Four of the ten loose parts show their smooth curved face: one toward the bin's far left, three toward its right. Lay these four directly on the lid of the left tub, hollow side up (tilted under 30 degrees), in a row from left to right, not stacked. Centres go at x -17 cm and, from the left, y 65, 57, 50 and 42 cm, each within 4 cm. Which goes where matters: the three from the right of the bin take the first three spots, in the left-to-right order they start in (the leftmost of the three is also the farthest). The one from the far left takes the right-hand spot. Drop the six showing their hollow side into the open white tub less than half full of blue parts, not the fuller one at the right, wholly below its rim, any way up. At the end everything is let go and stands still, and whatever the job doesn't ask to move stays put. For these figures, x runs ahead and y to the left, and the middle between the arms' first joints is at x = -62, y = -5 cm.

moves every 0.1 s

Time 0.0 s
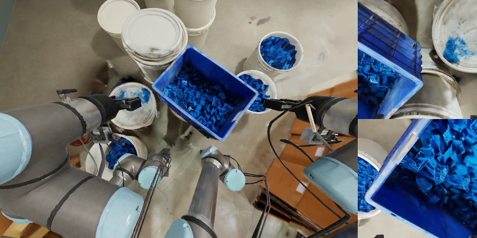C582 R593596283500588547400498503087 L450593285504586551400502504087

L504503505499500500476
L507506509498500500476
L518515522495501501476
L528522535492501501490
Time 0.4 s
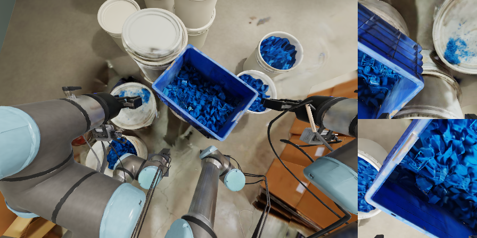C582 R593596283500588547400498503087 L452595287504587549400502504071

L540532550488501501485
L550540562486501501500
L557547571484502501500
L561550576483502502500
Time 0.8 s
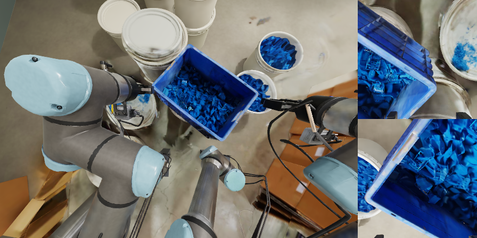C582 R593596283500588547400498503087 L463603301503592539400501505063

L563553578482502502500
L564553579481502502500
L564554580481502502500
L564555580481502502500
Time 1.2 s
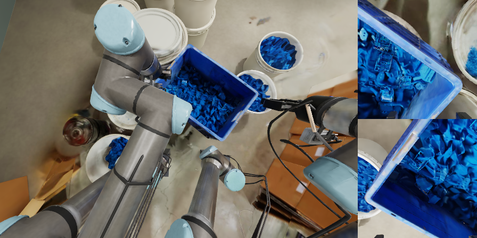C582 R593596283500588547400498503087 L478616320502597524400501507063

L564555580481502502500
L565555580481502502500
L564557578481502502500
L563560577482502502500
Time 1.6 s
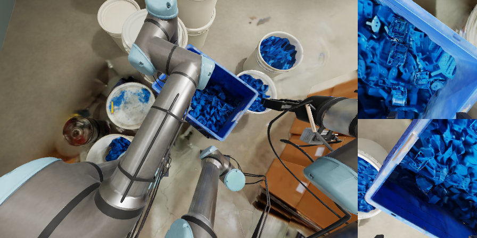C582 R593596283500588547400498503087 L493629339501600508400500508063

L560567572483502502500
L557574568483502502500
L546587554486501501500
L536597540489501501500
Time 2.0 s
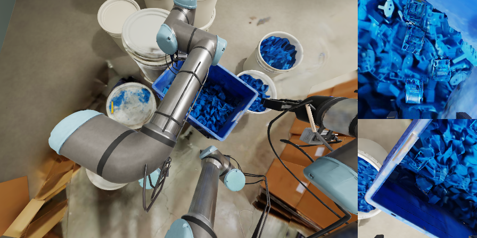C582 R593596283500588547400498503087 L506646355499600495400500510063

L523598524493501501500
L514595512496500500500
L508577504
L503562499
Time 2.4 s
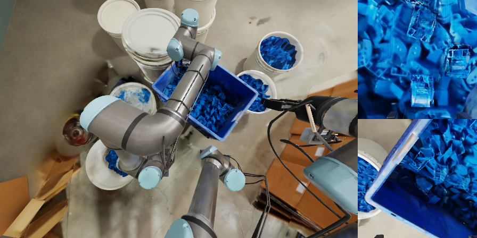C582 R593596283500588547400498503087 L511667360499600490401500510063

L502541498
L501525498
L501514499
L500508499
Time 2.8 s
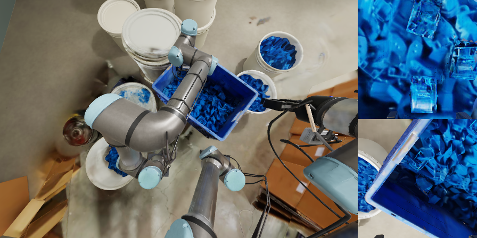C582 R593596283500588547400498503087 L511675359499599490400500510063

L500504500
hold
hold
L500498500
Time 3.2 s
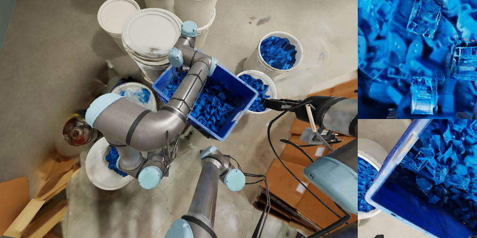C582 R593596283500588547400498503087 L511676359499599490400500510063

L500497500
L500497500
L500497500
L500497501
L500498501
L500498501
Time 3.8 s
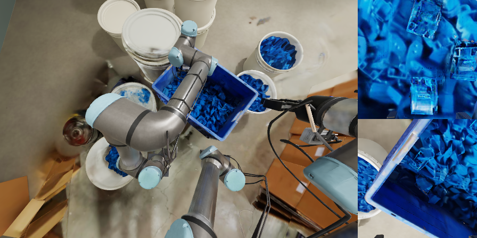C582 R593596283500588547400498503087 L511676359499599490400500510063

hold
hold
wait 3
L500507499
L499514499
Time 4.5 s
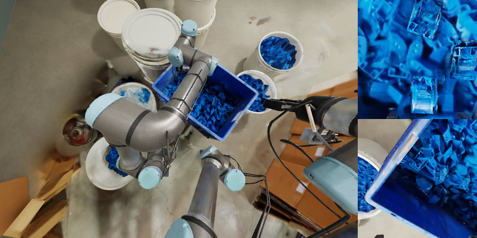C582 R593596283500588547400498503087 L511675359499600490400500510063

L498532497
L497549495500499501500
L497563494
L497571493
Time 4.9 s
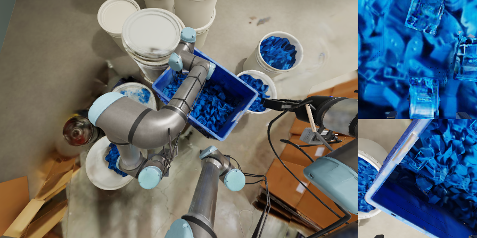C582 R593596283500588547400498503087 L510685359499600490400500509063

L498563493
L499553493
L499537495
L500524496
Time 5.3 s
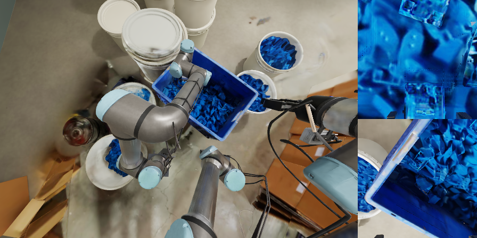C582 R593596283500588547400498503087 L510697358499600491400500509063

L500514497
L500509498
L500506498
L500504498
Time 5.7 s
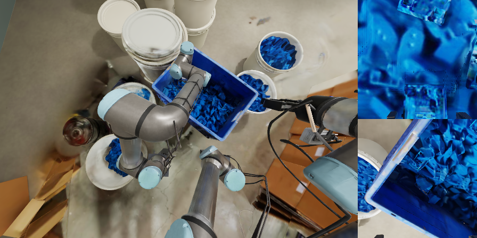C582 R593596283500588547400498503087 L510699357499600491400500509063

L500503498
L500502499
hold
hold
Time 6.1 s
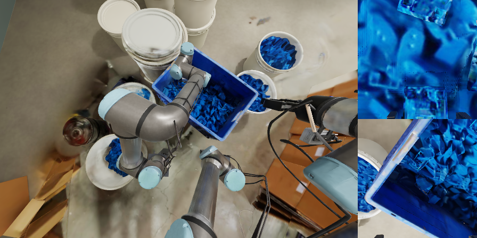C582 R593596283500588547400498503087 L510700357499600490400500509063

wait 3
L500501500
L500502500
L500503500
L500505500
L500506499
L500506499
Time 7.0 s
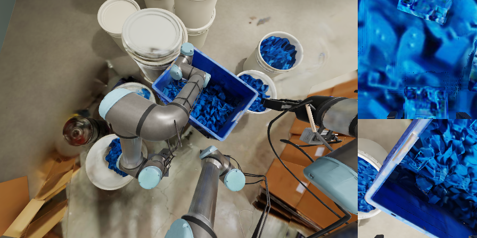C582 R593596283500588547400498503087 L510701357499600490400500509063

L501506499
L501506499
L501507499
L501507499
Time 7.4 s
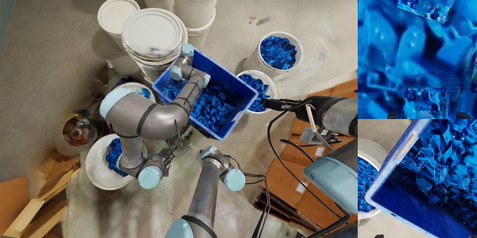C582 R593596283500588547400498503087 L510702357499600490400500509063

L500507499
L500507499
L500505499
L500504500
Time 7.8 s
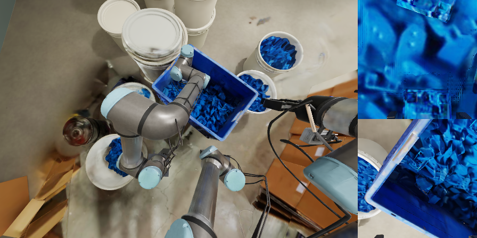C582 R593596283500588547400498503087 L510704357499600490400500509063

L500502500
hold
L500501500500500500471
L500500500500500500471
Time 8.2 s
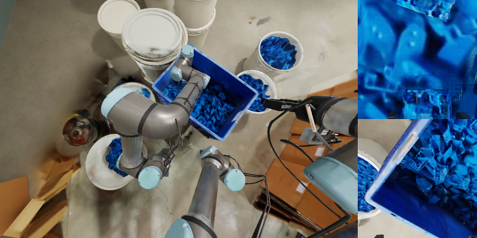C582 R593596283500588547400498503087 L510704357499599490400499509063

L500500500500500499471
L500499500
L500499500500500500480
L500499500500500500487
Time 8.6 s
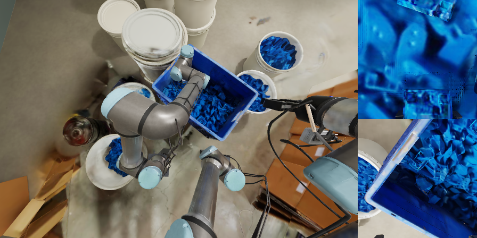C582 R593596283500588547400498503087 L510704357499600490400500509048

L500499500500500500487
L500499500500500500487
L500492500
L500485501
L500464502
L501444505
L501420507
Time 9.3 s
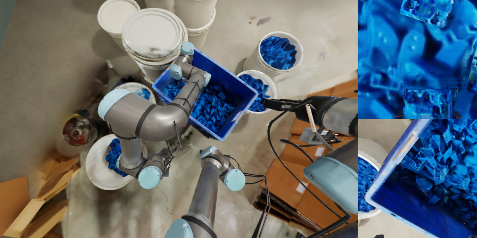C582 R593596283500588547400498503087 L510698357499599490400500509048

L501402508
L498390506
L495383503
L482385491
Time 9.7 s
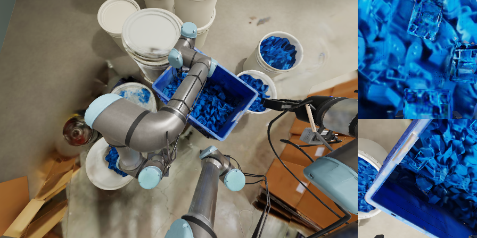C582 R593596283500588547400498503087 L510673358499599490400500509048

L469390479
L450410461
L436430446
L424455434501500500490
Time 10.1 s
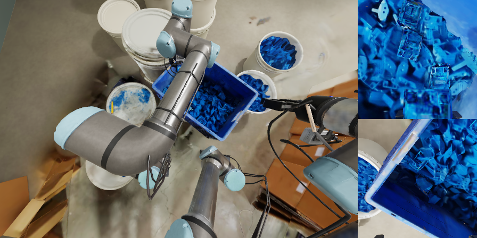C582 R593596283500588547400498503087 L500650351499600490400500509048

L417475425
L413489421502500500490
L411497419
L411503418
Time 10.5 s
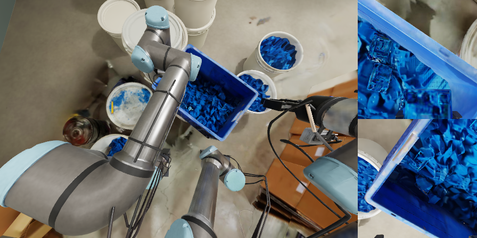C582 R593596283500588547400498503087 L480646332499600491400500509048

L411507418
L411512418502500500490
L411516418
L412523419
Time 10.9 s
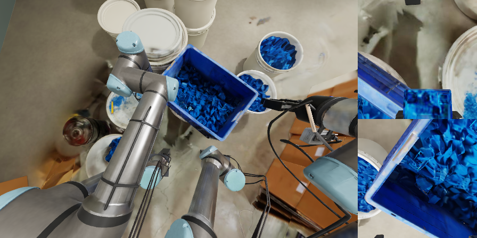C582 R593596283500588547400498503087 L458648313499600492400500509048

L413528420
L415534421502500500490
L416539422
L417544423
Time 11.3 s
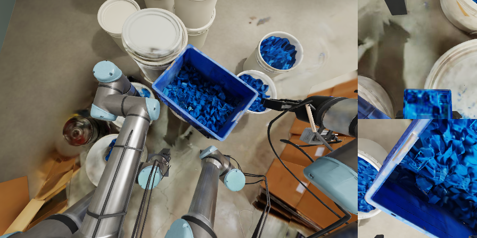C582 R593596283500588547400498503087 L437656294499600493400500509048

L418548424
L419550424
L420552425502500500490
L421552424
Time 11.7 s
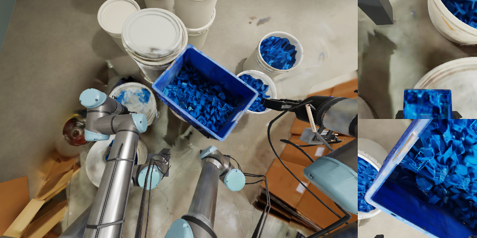C582 R593596283500588547400498503087 L418668276500600494400500509048

L422552423
L423553422
L425553420
L427553418501500500490
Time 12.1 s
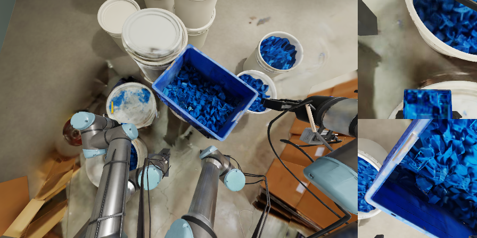C582 R593596283500588547400498503087 L399681257500600495400500509048

L429553416
L432553413502500500490
L434553411
L436553410
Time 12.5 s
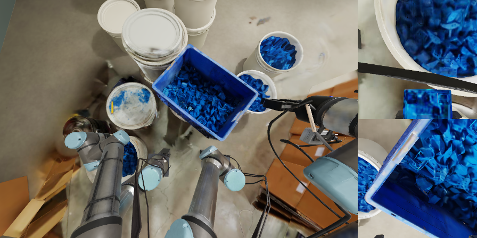C582 R593596283500588547400498503087 L382693237500600497400500509048

L438553409502500500490
L439553408
L439554408502500500490
L443550414
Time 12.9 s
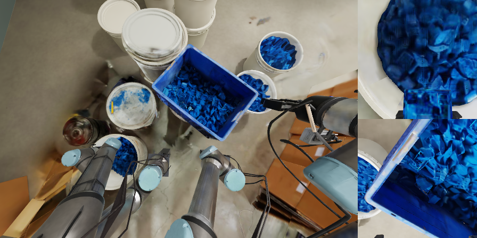C582 R593596283500588547400498503087 L369704218500600498400500509048

L446546421502500500490
L457537436
L467529451
L478519468
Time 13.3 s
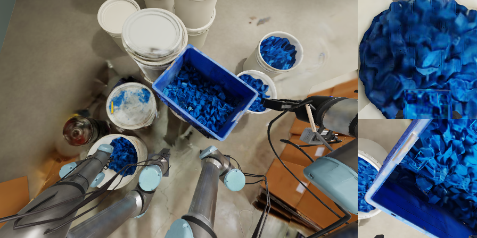C582 R593596283500588547400498503087 L356715199500600499400500509048

L486511481
L492506490
L495503496
L497501498
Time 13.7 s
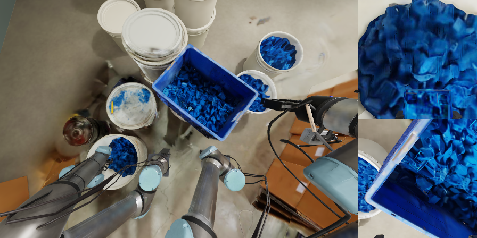C582 R593596283500588547400498503087 L354718195500600499400500509048

L498500500
hold
hold
hold
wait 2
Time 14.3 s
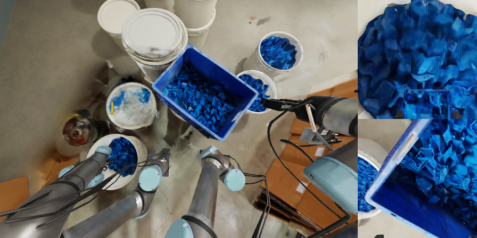C582 R593596283500588547400498503087 L354718195500600499400500509048

L500500500500500500521
L500500500500500500521
L504497505501500500521
L507494510501500500521
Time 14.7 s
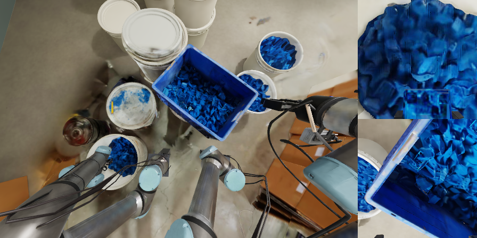C582 R593596283500588547400498503087 L354717196500600500400500509057

L517485525501500501518
L527478538
L539468555501501501500
L549460568502501502500
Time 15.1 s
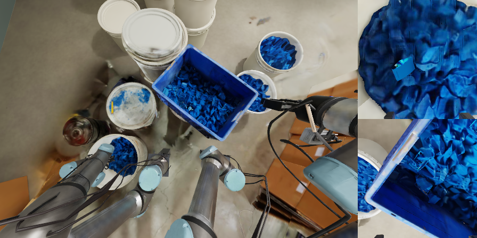C582 R593596283500588547400498503087 L359712204499600500400499509068

L555455577502502502500
L559452582502502503500
L562450584502502503500
L563450584502502503500
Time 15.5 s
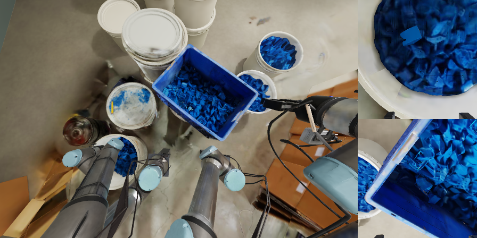C582 R593596283500588547400498503087 L372701224497600502401497511068

L565449583502501503500
L566449582502501502500
L569449580502501502500
L571449578502501502500
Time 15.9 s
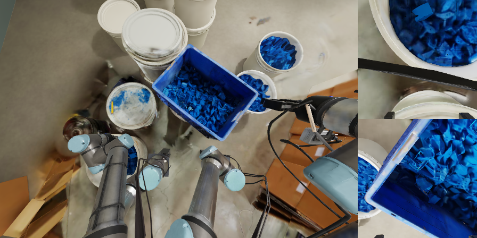C582 R593596283500588547400498503087 L388689244495600504401494511068

L573448577502502503500
L575447575502502503500
L578447572502502503500
L580447569502501502500
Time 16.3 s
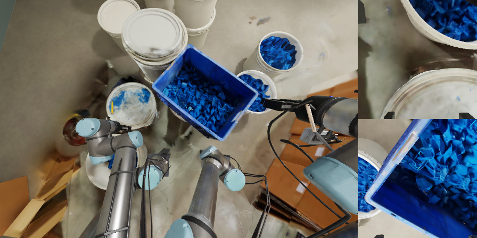C582 R593596283500588547400498503087 L405676263493600506401492513068

L582447567502501502500
L583447566
L584448566501501502500
L585449566501501503500
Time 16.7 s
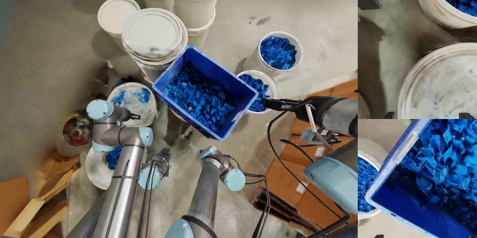C582 R593596283500588547400498503087 L425664280491599507401490513068

L586453567502502503500
L587456568502502503500
L588462569502502503500
L589466570502501502500
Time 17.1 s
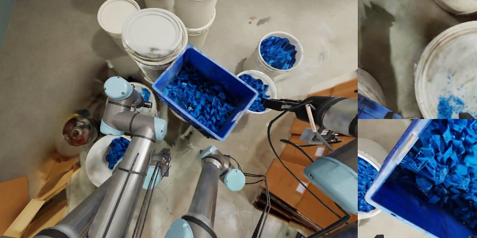C582 R593596283500588547400498503087 L445653296489599509402488515068

L591472571502501502500
L592477572502501502500
L592483573502501503500
L592488573502501503500
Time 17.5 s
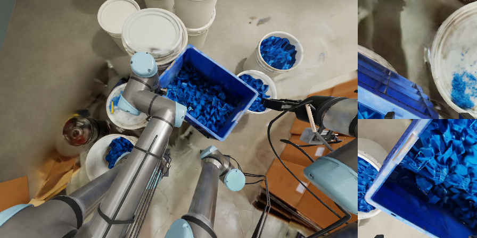C582 R593596283500588547400498503087 L467647314488599511402486515068

L591499574501502503500
L590508574501502503500
L576533567501501502500
L563555560501501502500
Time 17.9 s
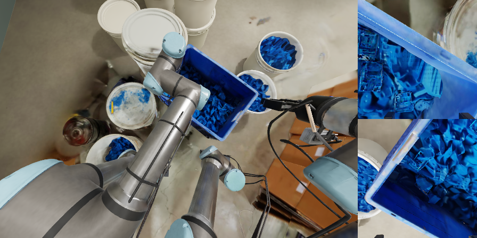C582 R593596283500588547400498503087 L488649331486598512403484516068

L540571545
L521580532
L508570520
L501558511
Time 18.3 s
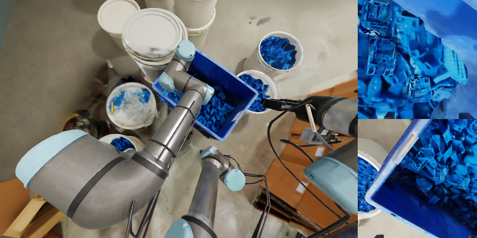C582 R593596283500588547400498503087 L495663340485598513403483516068

L498539505
L497524502
L497514501
L497507500
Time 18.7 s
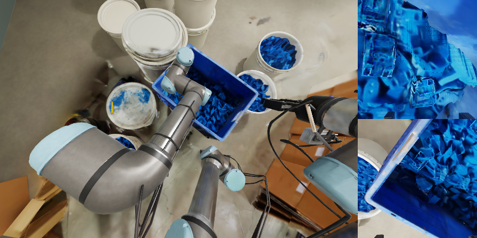C582 R593596283500588547400498503087 L495673341485598513403483517068

L498504500
hold
hold
hold
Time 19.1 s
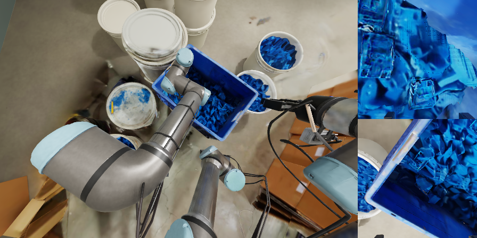C582 R593596283500588547400498503087 L494674341485598513403483517068

L500498500
L500498500
L500498500
L501498500
L501498500
L501498501
